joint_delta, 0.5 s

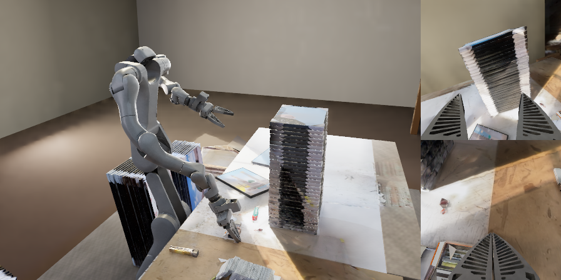R joints -61 -25 -50 -61 59 -32 -21, 566 -180 18, 48 6 -88, 12 -99 0, 0. L joints 168 44 -23 -167 -25 19 34, 364 254 485, 94 -1 -35, -12 -95 -29, 119. Camera 967 -1663 1095, -32 88 -34, 94 35 0

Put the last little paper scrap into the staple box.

R402455545377536519411500
